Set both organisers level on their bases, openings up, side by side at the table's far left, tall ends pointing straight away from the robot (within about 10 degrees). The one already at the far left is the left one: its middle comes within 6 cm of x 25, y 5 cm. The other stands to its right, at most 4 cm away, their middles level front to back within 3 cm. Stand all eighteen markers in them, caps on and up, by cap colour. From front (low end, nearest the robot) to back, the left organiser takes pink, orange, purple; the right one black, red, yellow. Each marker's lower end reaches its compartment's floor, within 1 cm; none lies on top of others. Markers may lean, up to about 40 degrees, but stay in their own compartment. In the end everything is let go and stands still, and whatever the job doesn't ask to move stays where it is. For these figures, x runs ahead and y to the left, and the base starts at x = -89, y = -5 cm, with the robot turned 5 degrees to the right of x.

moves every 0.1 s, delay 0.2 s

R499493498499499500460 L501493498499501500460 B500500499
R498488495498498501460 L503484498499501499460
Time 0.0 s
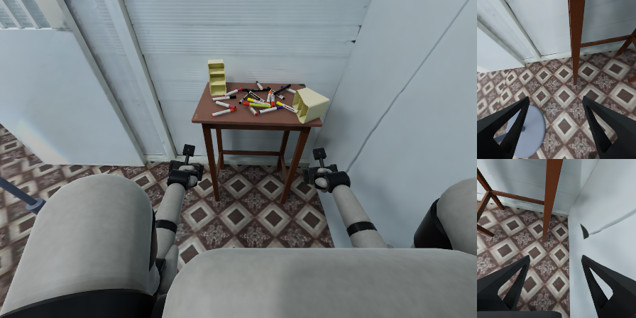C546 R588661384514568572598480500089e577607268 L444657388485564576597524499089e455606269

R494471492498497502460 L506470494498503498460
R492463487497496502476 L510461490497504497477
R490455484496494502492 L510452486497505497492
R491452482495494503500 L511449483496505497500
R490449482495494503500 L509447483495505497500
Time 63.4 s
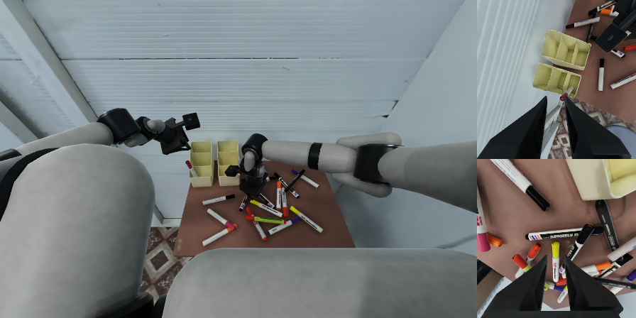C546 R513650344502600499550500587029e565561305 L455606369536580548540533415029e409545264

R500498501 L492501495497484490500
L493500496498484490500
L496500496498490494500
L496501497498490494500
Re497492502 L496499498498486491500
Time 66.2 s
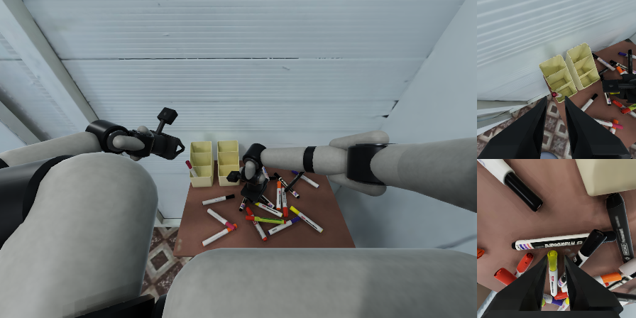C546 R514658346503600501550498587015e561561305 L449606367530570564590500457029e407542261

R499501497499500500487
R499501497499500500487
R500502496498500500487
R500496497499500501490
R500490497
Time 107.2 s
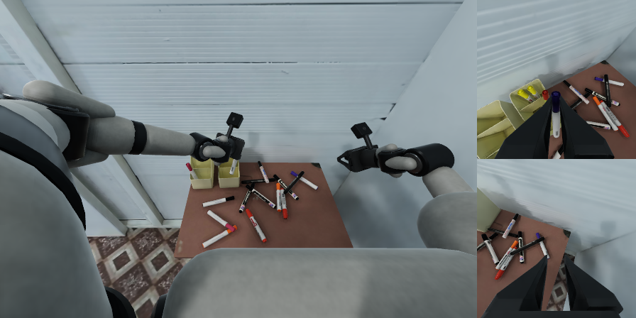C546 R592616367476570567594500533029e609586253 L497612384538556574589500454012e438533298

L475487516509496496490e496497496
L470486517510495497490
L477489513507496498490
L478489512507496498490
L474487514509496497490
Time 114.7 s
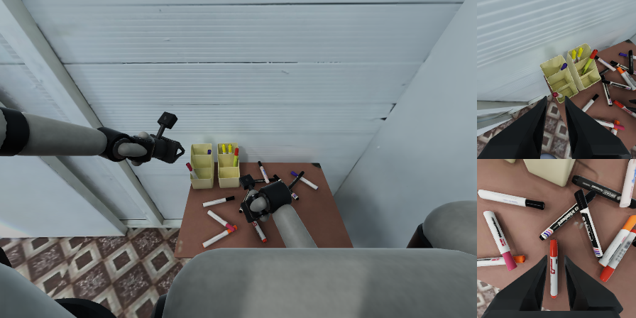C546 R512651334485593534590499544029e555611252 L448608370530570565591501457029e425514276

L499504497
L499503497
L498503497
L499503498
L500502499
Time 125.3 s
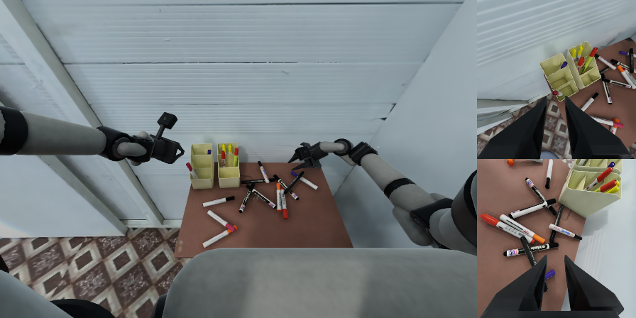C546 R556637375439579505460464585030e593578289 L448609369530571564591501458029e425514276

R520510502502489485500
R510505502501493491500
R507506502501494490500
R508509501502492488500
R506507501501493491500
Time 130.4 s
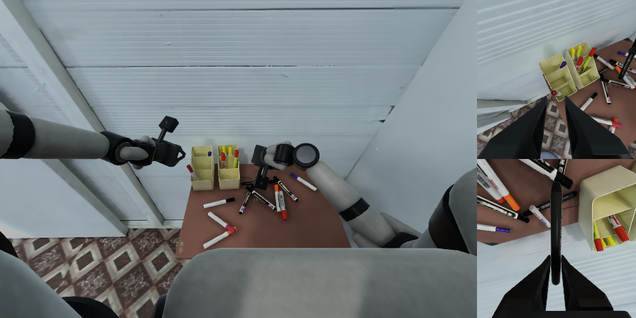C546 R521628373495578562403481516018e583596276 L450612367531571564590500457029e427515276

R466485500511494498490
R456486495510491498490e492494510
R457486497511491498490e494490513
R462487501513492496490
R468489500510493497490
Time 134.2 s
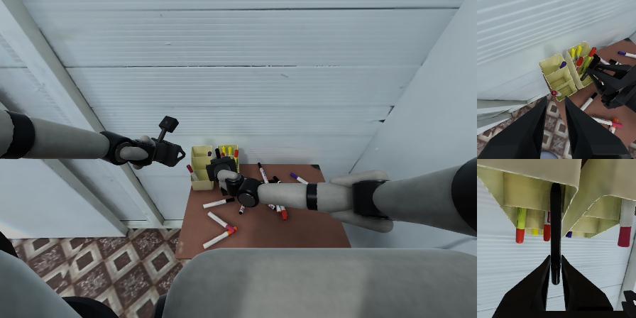C546 R482631374478531593404509475018e568577298 L450612367531571564590500457029e427515276

R496520497
R497513497e486496503
R496507498e488491505
R497499502501500500514
R500499501500501500508
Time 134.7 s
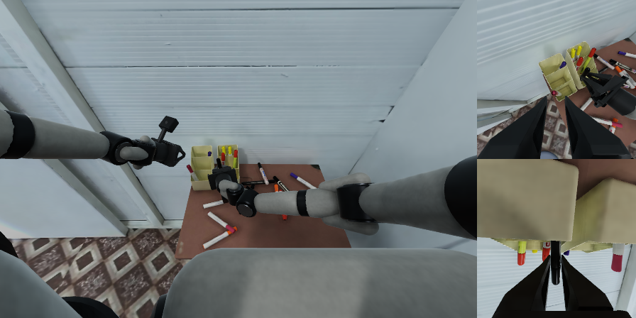C546 R481639375478530593403507475018e562578298 L450612367531571564590500457029e427515276

R500499499500501500506
hold
hold
hold
R500494500
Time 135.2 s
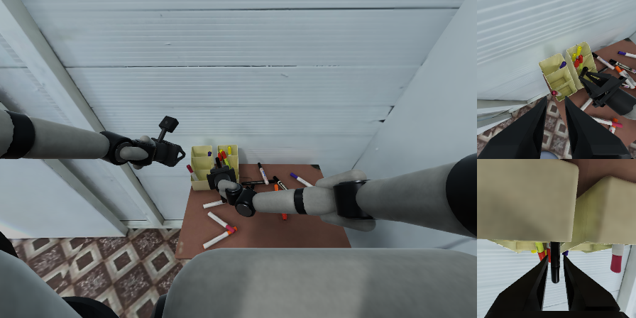C546 R481639375478530593403508475026e561576299 L450612367531571564590500457029e427515276

R499489501
R497478502
R497471503500500501500e502471514
R500471504499503503500e500470514
R500468508499507504500
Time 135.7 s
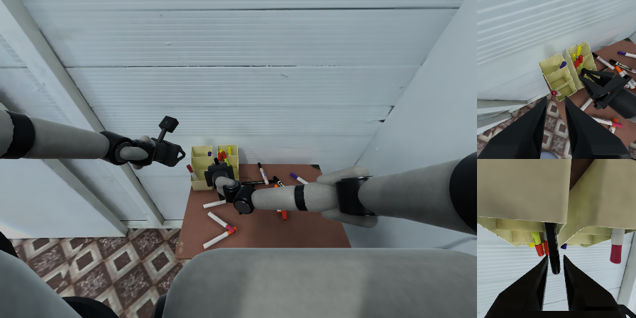C546 R480632375479531593403506476026e562573301 L450612367531571564590500457029e427515276

R501473506497510508500
R504483502495512511500
R509491499495514512500
R514496498494516512500
R518500497493516512500e504504497
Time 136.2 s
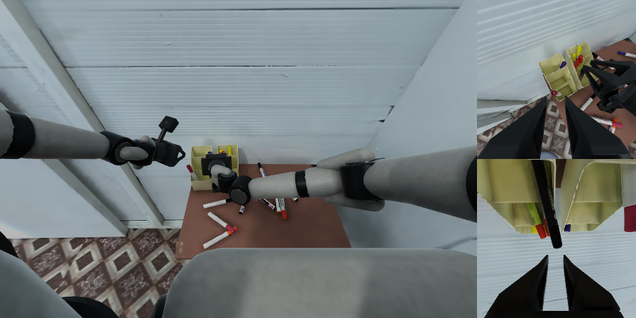C546 R481622377490533594401491493026e562568303 L450612367531571564590500457029e427515276

R518498498493515512500e505503498
R521498499493515511506
R524500498493515512506
R528503496493515512500
R530505496493516512500
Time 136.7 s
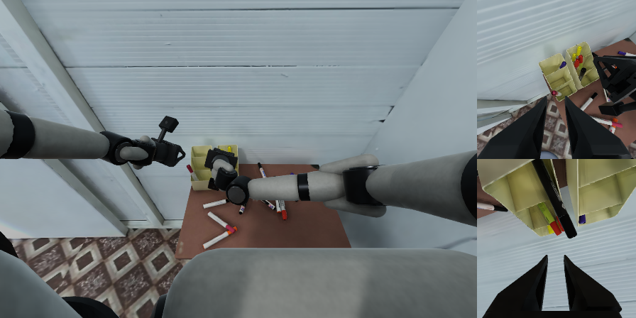C546 R491621376508545589408469524030e566571301 L450612367531571564590500457029e427515276

R532505497493516512500
R532506496493515512500
R535507496493515512500
R537508495493515511500
R538509495493516511500
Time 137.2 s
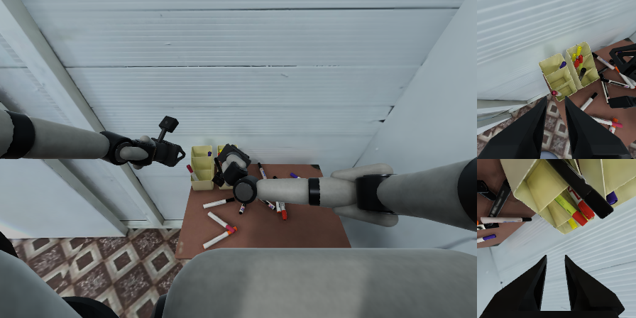C546 R507623375520557580426455551031e573574298 L450612367531571564590500457029e427515276

R538509495493516512500
R523506496496509507500
R524507496496509507500
R530509495494512510500
R523504497496509507500
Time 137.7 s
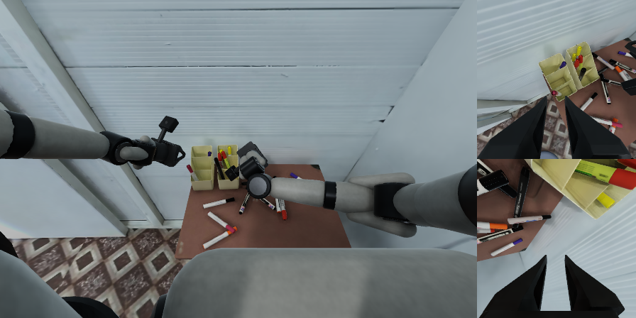C546 R520626374525567570445450567031e580576295 L450612367531571564590500457029e427515276

R527507497496509506500
R529510495495511510500
R523505498497509508500
R527507497496510507500e512498494
R528509495495512510500e514500491
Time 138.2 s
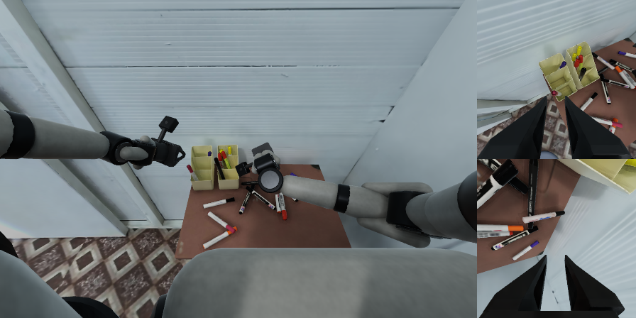C546 R534629374527575560466450579031e586578291 L450612367531571564590500457029e427515276

R522504499497508507500
R527506498497509507500
R528511494495512510500
R523508496497509507500
R524508497497509507500
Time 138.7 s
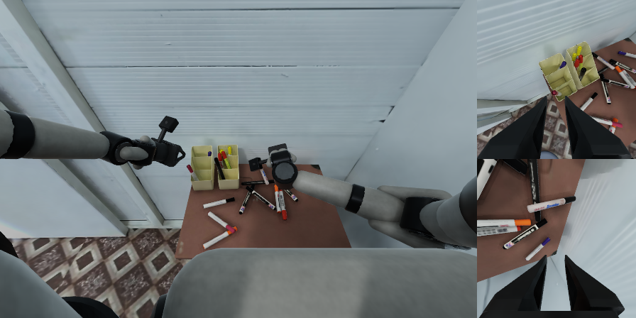C546 R548634372524585547492454588031e591579286 L450612367531571564590500457029e427515276

R526510496495512511500
R533511497495515512500
R534513495494515511500
R528515493494514512500
R526514495494514512500
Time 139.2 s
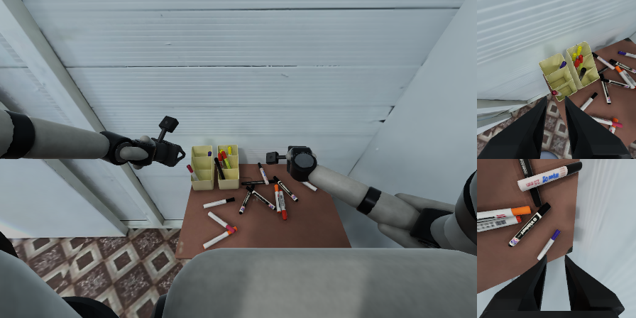C546 R561639371518592535518462591031e595582282 L450612367531571564590500457029e427515276

R524513496494514511500
R522513496494514511500
R520516495493515512500
R514516494493515512500
R506510496495509508500
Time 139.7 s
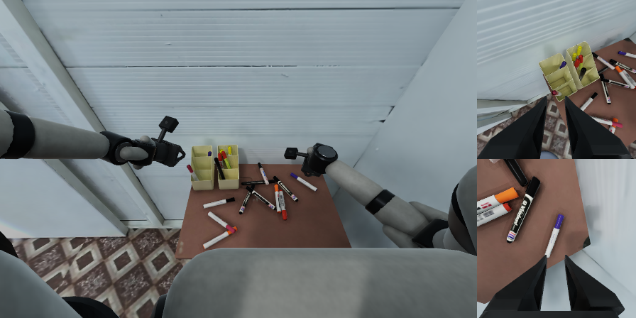C546 R575645371504598522550479584031e595586278 L450612367531571564590500457029e427515276

R503509497495508508500
R504509498495511510500
R506507498497509507500
R501508497497506505500
R498510497497505505500
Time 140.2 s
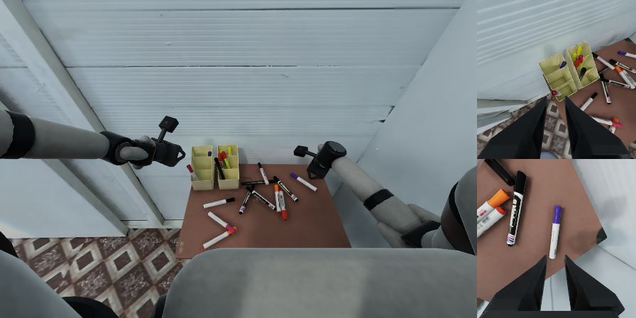C546 R579648371495599516564491576031e592589279 L450612367531571564590500457029e427515276

R499510498497505505500
R502506499498504504500
R499506500498503503500
R499507500499502502500
R499505500
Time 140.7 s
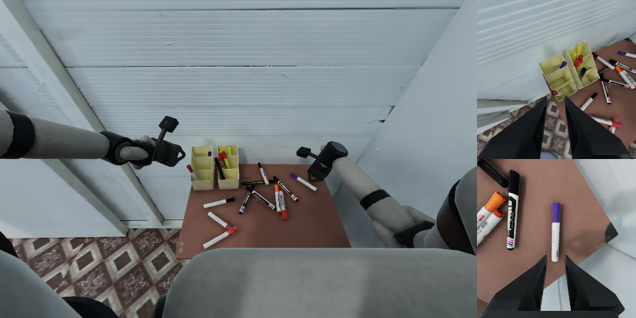C546 R579653370490599513569498572031e590590280 L450612367531571564590500457029e427515276

hold
hold
hold
hold
hold
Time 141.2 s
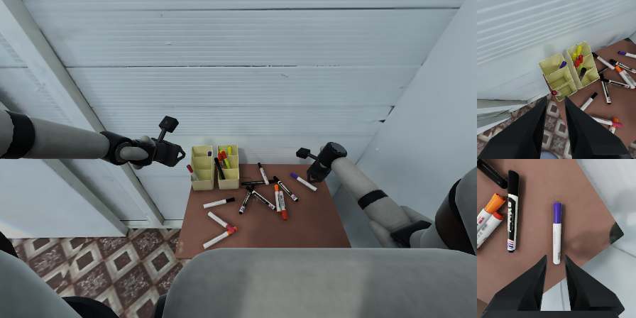C546 R578654370488599512570500571031e589590280 L450612367531571564590500457029e427515276

hold
hold
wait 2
R500510502
R499520504
R497524502
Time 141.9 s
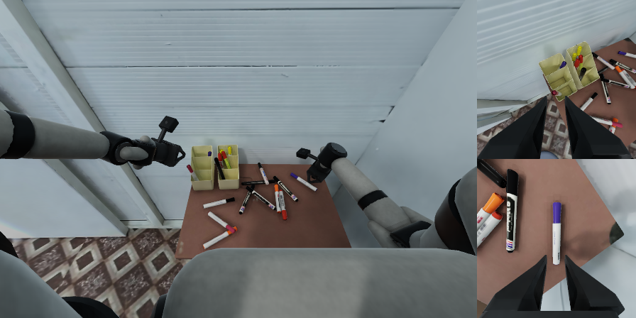C546 R579657371489599512570499571031e587591280 L450612367531571564590500457029e427515276

R495520503
R497511503
R498505502
R500499503501500500469
R500498502500500500469
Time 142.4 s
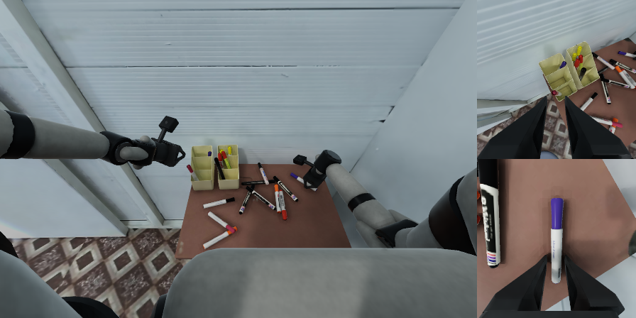C546 R577665371488599512570500571031e583593282 L450612367531571564590500457029e427515276

R501499501500500500484
R501499500500500500486
R500499500500500499486
R500499500500500499486
R501494499
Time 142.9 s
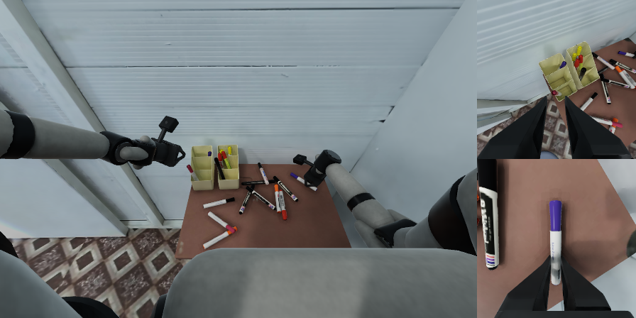C546 R578665372488598512570500571015e584593281 L450612367531571564590500457029e427515276

R501490499500498500490
R502484493500494500490
R505482486500491500490
R509487476499487500490
R509495471498486500490
R508499475498490499490
